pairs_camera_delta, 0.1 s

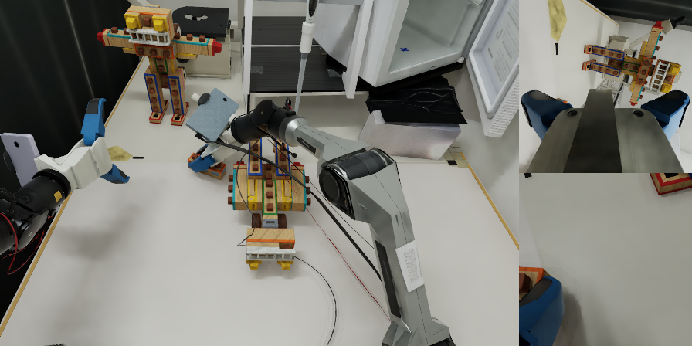R -162 -34 924, -69 24 69, 38 -69 62, 29. L -304 -71 750, 8 -48 87, -10 -87 -48, 47. Camera 705, 5 -66 -75

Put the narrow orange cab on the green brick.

R: position x=+2 y=-13 z=-18 rotation rx=+0.2 ry=-0.2 rz=-0.1 grip=-29 | L: position x=+0 y=+0 z=+0 rotation rx=+0.0 ry=-0.1 rz=+0.0 grip=+1
